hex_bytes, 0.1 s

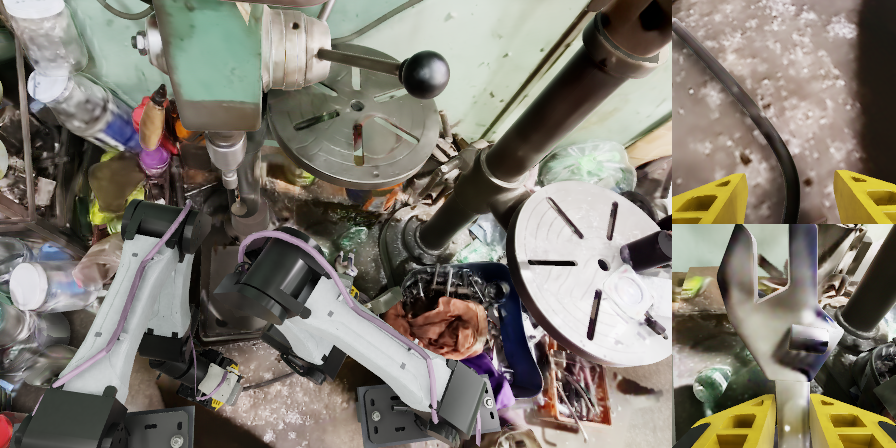R 167 794 235, 40 34 85, 91 -29 -31, 17. L -58 964 53, 61 75 -26, -38 0 -92, 44. Camera 1013, 17 89 43, 98 -19 0

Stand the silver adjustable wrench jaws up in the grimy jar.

7B77E180680D8047FAFFF7BE8178377F98107FF88C
